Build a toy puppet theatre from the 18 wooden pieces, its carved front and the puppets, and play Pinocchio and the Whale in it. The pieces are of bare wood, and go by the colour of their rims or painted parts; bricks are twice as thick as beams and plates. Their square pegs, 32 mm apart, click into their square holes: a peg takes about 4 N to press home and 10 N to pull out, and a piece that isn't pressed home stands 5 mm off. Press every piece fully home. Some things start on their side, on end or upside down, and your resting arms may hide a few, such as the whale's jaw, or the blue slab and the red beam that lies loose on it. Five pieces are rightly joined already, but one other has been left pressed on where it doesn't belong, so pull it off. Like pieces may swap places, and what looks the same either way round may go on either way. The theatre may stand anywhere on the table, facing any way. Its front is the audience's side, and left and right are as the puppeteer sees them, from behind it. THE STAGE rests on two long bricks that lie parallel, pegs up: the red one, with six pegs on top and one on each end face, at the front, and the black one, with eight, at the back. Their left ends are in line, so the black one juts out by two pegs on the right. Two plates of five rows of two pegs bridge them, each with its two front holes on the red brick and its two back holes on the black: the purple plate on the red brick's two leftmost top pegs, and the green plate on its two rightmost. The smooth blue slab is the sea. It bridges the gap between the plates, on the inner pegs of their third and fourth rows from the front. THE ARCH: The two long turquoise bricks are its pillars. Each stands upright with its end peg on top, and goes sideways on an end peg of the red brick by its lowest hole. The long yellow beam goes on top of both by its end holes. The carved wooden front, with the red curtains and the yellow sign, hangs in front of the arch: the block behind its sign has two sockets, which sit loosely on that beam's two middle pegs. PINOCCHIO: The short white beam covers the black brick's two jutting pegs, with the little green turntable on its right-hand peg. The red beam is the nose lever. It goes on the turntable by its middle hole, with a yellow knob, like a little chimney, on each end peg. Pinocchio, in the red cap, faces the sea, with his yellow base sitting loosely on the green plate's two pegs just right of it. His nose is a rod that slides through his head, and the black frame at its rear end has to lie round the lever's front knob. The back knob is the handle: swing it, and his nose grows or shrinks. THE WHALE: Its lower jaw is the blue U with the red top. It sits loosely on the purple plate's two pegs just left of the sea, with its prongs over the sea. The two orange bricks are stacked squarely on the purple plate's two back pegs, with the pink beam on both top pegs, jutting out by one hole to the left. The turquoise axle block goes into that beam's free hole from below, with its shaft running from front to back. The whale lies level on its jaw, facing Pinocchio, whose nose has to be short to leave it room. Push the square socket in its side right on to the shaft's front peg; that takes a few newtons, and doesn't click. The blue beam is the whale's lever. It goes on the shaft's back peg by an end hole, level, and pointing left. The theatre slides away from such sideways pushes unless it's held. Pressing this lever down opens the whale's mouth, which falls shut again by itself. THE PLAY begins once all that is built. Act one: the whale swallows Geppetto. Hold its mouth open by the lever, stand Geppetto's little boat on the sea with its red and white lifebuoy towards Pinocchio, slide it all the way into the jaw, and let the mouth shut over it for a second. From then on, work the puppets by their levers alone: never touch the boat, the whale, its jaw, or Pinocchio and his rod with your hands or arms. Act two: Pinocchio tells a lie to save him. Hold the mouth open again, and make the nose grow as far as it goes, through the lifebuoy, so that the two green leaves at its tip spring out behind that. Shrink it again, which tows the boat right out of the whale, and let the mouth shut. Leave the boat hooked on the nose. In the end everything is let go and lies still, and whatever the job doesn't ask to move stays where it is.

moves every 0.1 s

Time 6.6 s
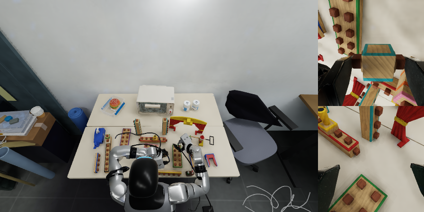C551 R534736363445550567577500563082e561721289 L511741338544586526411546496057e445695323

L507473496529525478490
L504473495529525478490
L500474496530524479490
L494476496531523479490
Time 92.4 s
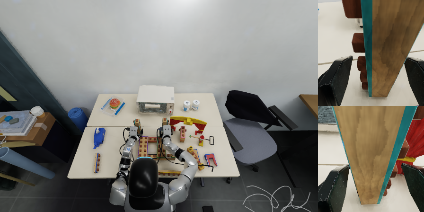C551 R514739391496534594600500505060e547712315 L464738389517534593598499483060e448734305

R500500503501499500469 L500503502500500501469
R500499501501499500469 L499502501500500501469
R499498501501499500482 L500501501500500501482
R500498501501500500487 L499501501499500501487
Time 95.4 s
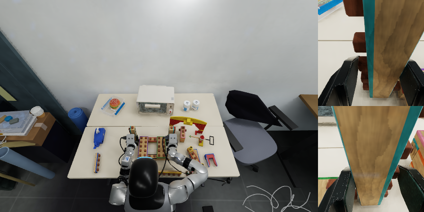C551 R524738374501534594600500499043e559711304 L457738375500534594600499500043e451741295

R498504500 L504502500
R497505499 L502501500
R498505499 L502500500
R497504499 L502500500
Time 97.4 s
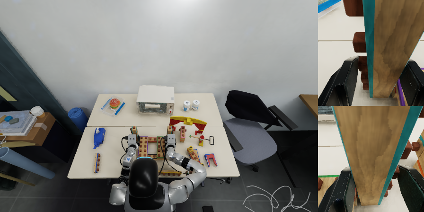C551 R521739374501534594600499499043e557713305 L460739375501533594600499499043e452741294

R491498499500497502490 L510499499500503498490
R489498499500496503490 L512499499501504497490
R487498499500496504490 L515498499501505497490
R485497499500495504490 L518498498501506496490
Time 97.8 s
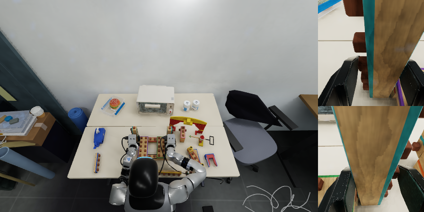C551 R521739374501534594600499499043e557713305 L460739375501533594600499500043e452741294

R483497498500495504490 L519498498501507496490
R481497498500495505490 L521498498501507496490
R480496498501495505490 L522497498501507496490
R480496499501494505490 L523497498500507495490
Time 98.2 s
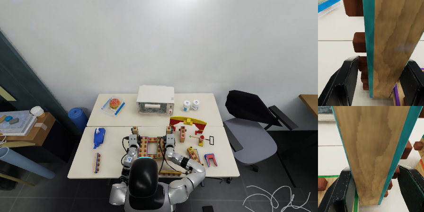C551 R520739374501535594600500499043e557713306 L461739375501533594600499500043e453741294

R482496499501494505490 L522497498500508495490
R482496499501494505490 L522497498501508495490
R482496499501494505490 L522497498501509495490
R482496499501494505490 L522497498501509495490
R482496499501494505490 L522497498501509495490
R482496499501494505490 L522497498501509495490
R482496499501494505490 L522497498501508495490
R482496499501494505490 L522497498501508495490
R489498499500496503490 L513498499500505497490
R497500500500499501490 L504499500500502499490
R500500500500500500490 L501500500500500500490
R501500500500501500490 L498501500500499500490
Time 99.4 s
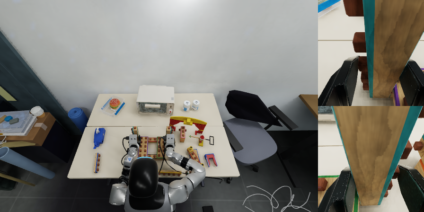C551 R520739374501535594600500499043e556713306 L461739375500534594600499500043e453741294

R500500500500500500518 L498501500500499500518
R500500500500500500518 L499501500500500500518
R500500500500500500512 L499501500499500500512
hold
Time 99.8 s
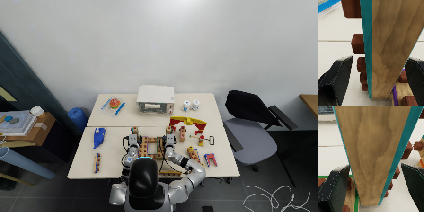C551 R520739374501535594600500499059e556713306 L462738375500533594600499500059e453741294

L500502499
L499503499
L499502499
L499502499
L499502499
R500495494 L500496493
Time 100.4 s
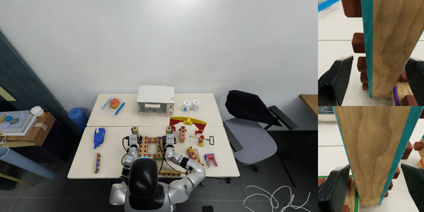C551 R520739374501535594600500499059e557713306 L461739374500534594600499500059e453741295

R500490488 L500490487
R499486483 L500485483
R500486481 L501484482
R501487482497495499500 L500486484502507498500
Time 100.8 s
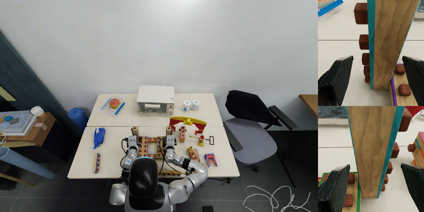C551 R520734369501534594600499500059e560709304 L461734369500534594600499500059e453741294

R502488483496490497500 L498488486503513496500
R509487483493483490500 L490486487504518497500
R513485482492479485500 L483484487504521499500
R527487481488478479489 L467483489501516503477
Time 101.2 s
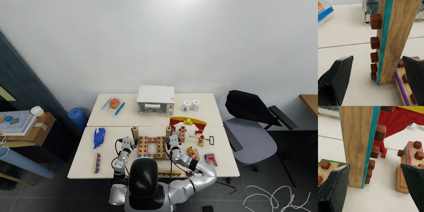C551 R525728364489540591597485519057e566696297 L456729365519530593598500480054e442740291

R534491480485479476489 L455484490499511505477
R546500476476484478494 L442489494496501505488
R551508472470488481500 L433495497493494505500
R557517466464496488500 L428502499491488504500
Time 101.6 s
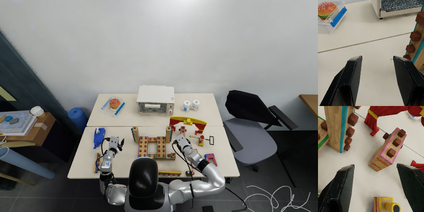C551 R540727356484566574584469545049e567681286 L436726362518537591597507478037e427733289

R558522461462502492500 L425506498489485504500
R553525461465507497500 L424510497489484505500
R548526463469510500500 L422510497490483508500
R537526468475511503500 L424514495489484510500
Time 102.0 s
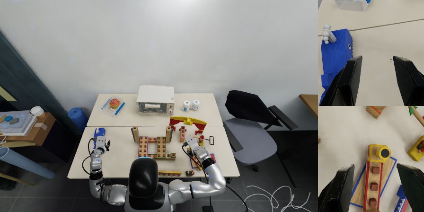C551 R557735344490590543585485551049e567679285 L411731361499551586599512493037e418725286

R530527471478511504500 L427515493489486511500
R521522478483509504500 L442523490487490504500
R518517483487508503500 L455528488487492496500
R513510489492505501500 L472526489489494489500
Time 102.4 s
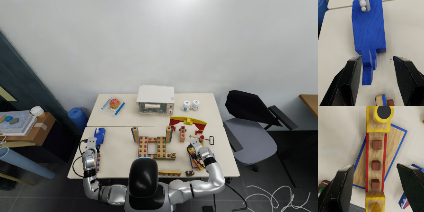C551 R563742337489596527589498546049e567682287 L394740357491565576599513501037e414719285

R509505492496504500500 L482521491492495487500
R505502495498503500500 L490513494495496489500
R504502496 L492508495497497491500
R504501496 L494501498499498496500
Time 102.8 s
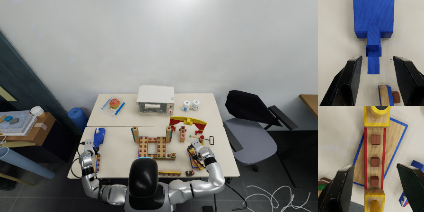C551 R563742337489596525589498545049e567682287 L391747355497572570600501504037e414718286

R504501497 L495496500
R503501497 L496493501
R502500498 L495493501
L495492501
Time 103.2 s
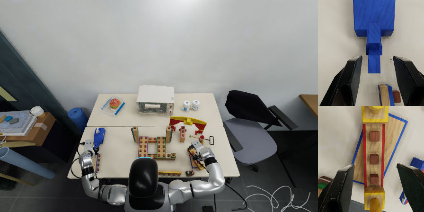C551 R564743336489596524590499544049e567682287 L391748354497572569600500504037e414718286

L495492501
L496494501
L497495500
L498497500
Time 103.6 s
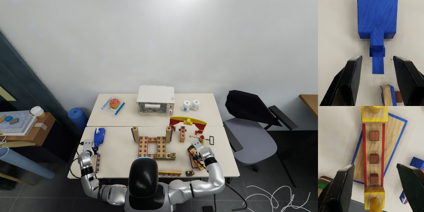C551 R564743336489596524590499544049e567682287 L390746355497571570600500505037e414717286

hold
hold
hold
R499509502
R499518504
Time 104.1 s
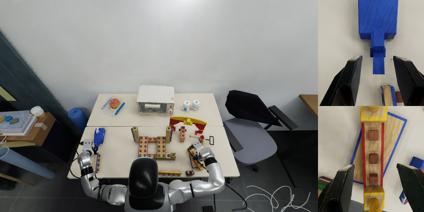C551 R565744336490596524590498543049e568682287 L390746355497571571600500505037e414717286

R498523505
R497522505
R498517504
R498513503
